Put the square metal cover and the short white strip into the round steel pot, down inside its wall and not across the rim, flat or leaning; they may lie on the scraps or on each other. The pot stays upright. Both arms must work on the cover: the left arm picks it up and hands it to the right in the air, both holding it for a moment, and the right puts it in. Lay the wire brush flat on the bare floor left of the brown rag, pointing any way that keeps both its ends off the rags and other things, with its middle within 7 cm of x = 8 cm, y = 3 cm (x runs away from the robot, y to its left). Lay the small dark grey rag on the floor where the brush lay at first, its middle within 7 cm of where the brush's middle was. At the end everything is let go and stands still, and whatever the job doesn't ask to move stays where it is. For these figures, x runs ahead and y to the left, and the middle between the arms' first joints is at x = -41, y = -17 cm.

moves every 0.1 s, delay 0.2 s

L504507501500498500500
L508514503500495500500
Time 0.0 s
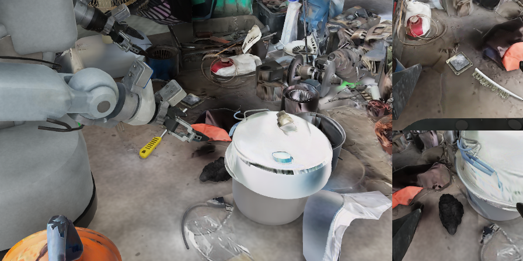C537 R502673477568560542552501414101e382594397 L463671576578559520523503403102e322596541

L511519503499493500500
L512520503499493501500e514518508
L515525504499492501495e518521511
L519530503499491500495
L520533503499490500500
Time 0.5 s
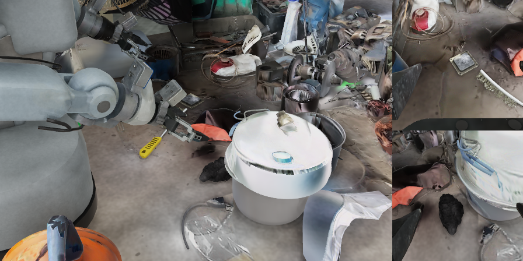C537 R502673477568560542552501414101e382594397 L468680579575560529535503406101e328603540

L513523501500493501500e518517509
L513522503499493501500e518516515
L517527503499492501500
L520531503499490500500
L513522502500493500500e522515509
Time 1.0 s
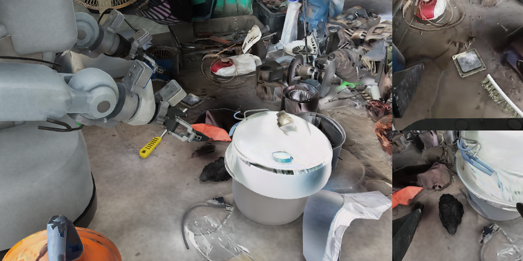C537 R502673477568560542552501414101e382594397 L476693581569561540550501413097e340614541

L512523503500493501493e522515516
L516528505500492501493
L519531502499491501495
L512524502499493501500e526513508
L510519502499494501500e522510516
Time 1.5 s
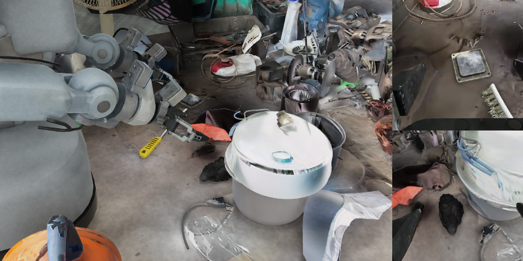C537 R502673477568560542552501414101e382594397 L484706583561561550563501422091e354623540

L510517504500495501500
L511516501500495500500
L507514501500496500500e518506512
L505512502500497501500e514505520
L506508503500498501500
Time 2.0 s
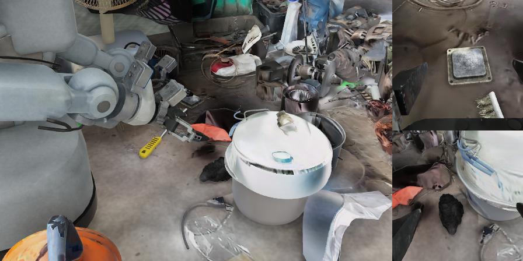C537 R502673477568560542552501414101e382594397 L489714584556562555571500429091e365628543

L506506500
L504507500500498500500e511502514
L503507501e512502519
L505506502501499501500
L503505501
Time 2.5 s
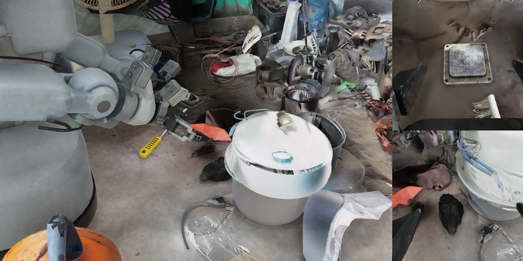C537 R502673477568560542552501414101e382594397 L491718585553562557573500432091e371629549

L502502499e505501509
Le502500510
hold
hold
hold
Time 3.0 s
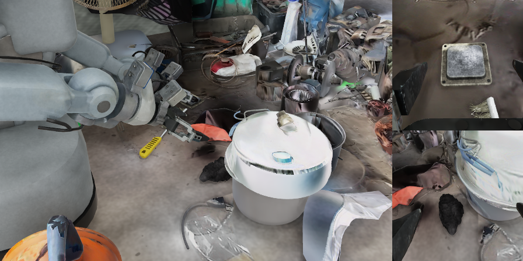C537 R502673477568560542552501414101e382594397 L492719585552563558574501432091e373630552

hold
L500507503
L501513505
L501517504
L501517504e512501513
L500512503e510500516
L500507502
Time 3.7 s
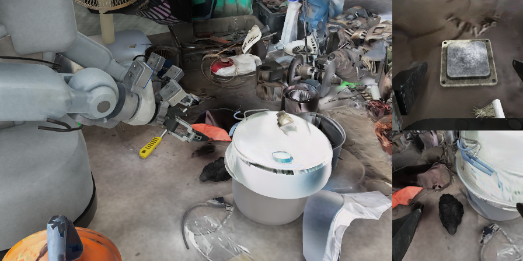C537 R502673477568560542552501414101e382594397 L492725586552563558574500433091e376630553

L500504499500500500460
L500502498500500500460
L501500497499500500460
L501500498499500500460
L500500499500500500460
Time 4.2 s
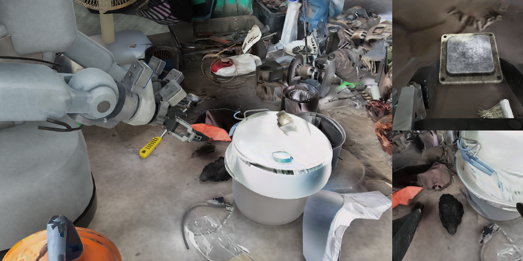C537 R502673477568560542552501414101e382594397 L492726587552562558574501433065e378630556

L500500499500500500460
L500489499
L500478499
L501471500e489495517
L501471501e490495518
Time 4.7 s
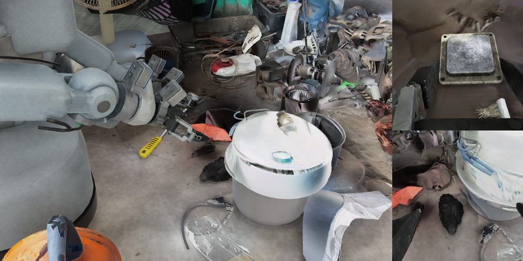C537 R502673477568560542552501414101e382594397 L492723587552563558574501433065e377630557

L503481499
L502492497
L498500499
hold
hold
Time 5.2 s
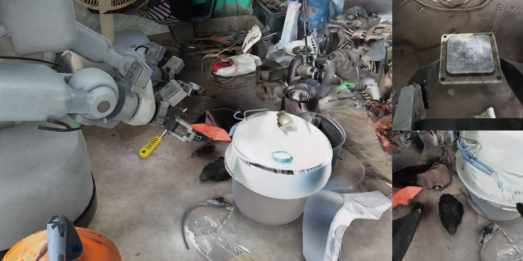C537 R502673477568560542552501414101e383596398 L493715587552563558574501433065e374628561

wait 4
R502501509499500502500 L501494488502502499490
R503503519498499504500 L502488477504505499490
R506500530499499505500 L502486469504506499490
R507501534498499507500e526529509 L503485470504506499490
R509501538498498507495e533532510 L503487474504505499490e501500502
R509500539498497506495 L503489478503504499490e503500504
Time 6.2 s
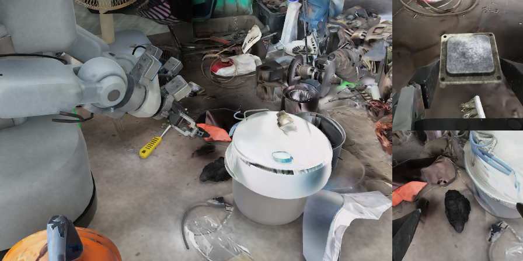C537 R503676488561569539552502415101e391604402 L493709576557558558569505427065e372628560

R508502538498498507500 L505489482503504498490
R505502526499499505500e547518492 L504491489502502498490
R507501526497498504500e578511475 L503493488502502499490
R505505531496498506500 L503491484503503499490
R509502537496496505500 L502490480503504499490e504500503
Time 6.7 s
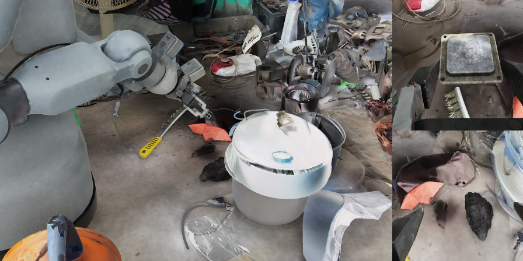C537 R505678502552577538552506415097e412615404 L494705570561554558565508425065e372628561

R505503526498498504500e559505505 L501493486502503500490e505500506
R508502524497498504495e554504512 L504492488502503499490
R506506530496498507495 L505490487503503499490
R511503536497498506500 L504490482503503499490
R507503524498498504500e542499520 L503492486
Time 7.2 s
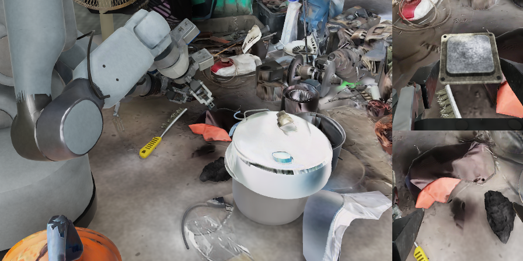C537 R508679518541584535555508417093e446619406 L494702562564551557561511422065e373628561

R507504523497498504500e538498522 L503492487502503499490e504500503
R507506528496499506500 L502491485503504499490e505500503
R509504536497499507500 L504489482503504499490
R506504523498499504500e535493524 L504492488502502499490
R500507520497499503500e527494522 L504495494
